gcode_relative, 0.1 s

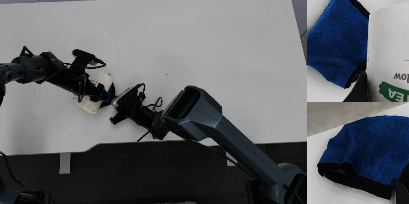R 326 103 17, 56 66 -50, 68 -71 -19, 15. L 322 153 116, 2 -37 -93, -48 -82 31, 72. Camera 15 -14 942, 31 -2 -95, -5 -100 0

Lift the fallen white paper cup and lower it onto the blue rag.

T1 G91 G1 X0.5 Y0.4 Z1.0 A0.0 B0.0 C0.0 S14.4
T2 G91 G1 X0.3 Y-0.1 Z0.3 A0.0 B0.0 C0.0 S62.0
